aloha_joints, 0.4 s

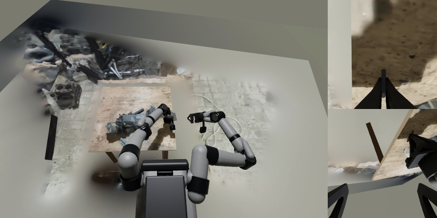R joints -14 70 -10 -122 -90 -53 -6, 465 -222 165, 46 43 -77, -32 90 31, 89. L joints -54 -11 -58 -30 -62 -40 -57, 516 -46 16, 8 4 -100, -18 98 2, 5. Camera -196 5 1272, 56 -1 -83, -3 -100 -1
[-0.947, -0.198, -1.018, -0.525, -1.082, -0.695, -0.991, 0.05, -0.249, 1.217, -0.175, -2.127, -1.569, -0.930, -0.102, 0.99]

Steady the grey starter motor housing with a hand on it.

[-0.937, -0.217, -0.960, -0.507, -1.134, -0.718, -0.983, 0.00, -0.245, 1.219, -0.165, -2.136, -1.581, -0.916, -0.085, 0.99]
